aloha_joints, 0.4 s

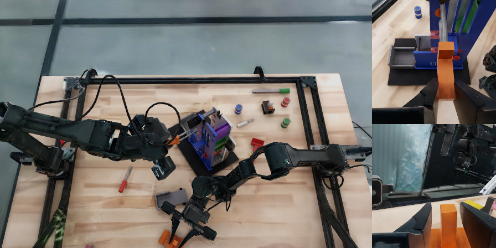R joints 13 148 73 75 -47 -10, -241 55 61, -86 51 0, 50 85 17, 27. L joints -10 86 71 -40 -26 -32, 10 71 227, 35 -60 -72, -86 -52 1, 13. Camera -310 11 1041, 43 1 -90, 0 -100 -1
[-0.174, 1.494, 1.242, -0.698, -0.459, -0.564, 0.16, 0.223, 2.591, 1.277, 1.305, -0.824, -0.167, 0.34]

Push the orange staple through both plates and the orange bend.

[-0.174, 1.494, 1.242, -0.699, -0.459, -0.563, 0.00, 0.220, 2.592, 1.282, 1.303, -0.826, -0.167, 0.00]
